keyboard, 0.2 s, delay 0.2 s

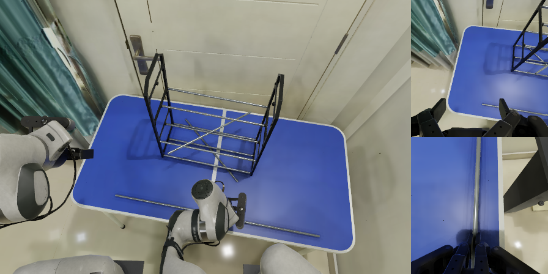R 121 1112 240, 34 94 -5, -17 1 -98, 8. L -383 754 360, 3 89 45, 100 -1 -4, 89. Camera 1130, 2 87 49, 100 -2 0

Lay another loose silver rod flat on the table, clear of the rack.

R> x4
